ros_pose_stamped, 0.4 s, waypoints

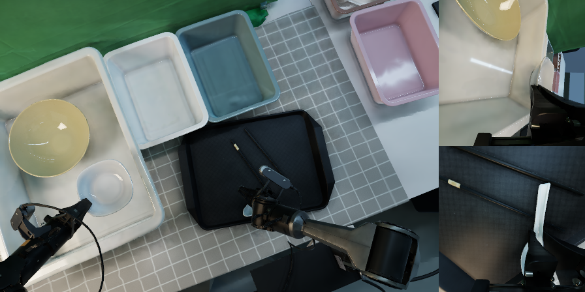R 201 -126 18, 12 -13 -98, -78 -63 -1, 18. L 332 293 202, 50 -54 -68, 19 -70 69, 3. Camera 217 0 982, 17 -7 -98, -34 -94 0
right_pose: {position: {x: 0.2009, y: -0.1256, z: 0.0184}, orientation: {x: 0.898, y: -0.430, z: 0.082, w: 0.036}}
right_gripper: {position: 0.0183}
left_pose: {position: {x: 0.3320, y: 0.2930, z: 0.2016}, orientation: {x: 0.897, y: 0.184, z: 0.210, w: 0.342}}
left_gripper: {position: 0.0030}

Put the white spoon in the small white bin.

right_pose: {position: {x: 0.2309, y: -0.1000, z: 0.1277}, orientation: {x: 0.901, y: -0.420, z: 0.107, w: -0.008}}
right_gripper: {position: 0.0000}
left_pose: {position: {x: 0.3777, y: 0.3240, z: 0.0987}, orientation: {x: 0.908, y: 0.142, z: 0.181, w: 0.350}}
left_gripper: {position: 0.0000}
